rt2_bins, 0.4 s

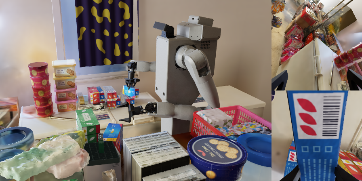R 183 -526 4, 10 13 -99, 95 28 13, 38. L 461 49 51, 95 -29 -14, -9 -65 75, 89. Camera 926 1636 820, -32 -88 -34, -94 34 0

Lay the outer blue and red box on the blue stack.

0 151 160 130 134 122 143 255 128 124 127 126 127 128 3
